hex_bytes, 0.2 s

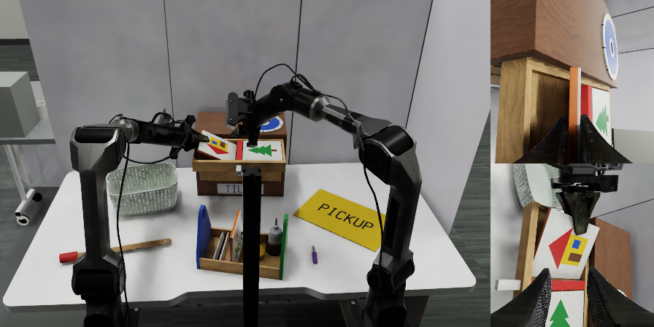R -28 537 1020, -56 64 52, -6 -66 75, 29. L -119 629 1116, 81 39 44, 44 -90 -3, 8. Camera 870, 0 54 84, 100 0 0

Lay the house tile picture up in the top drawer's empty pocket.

800800800800800800B387F37F08157C87F67E8FFF
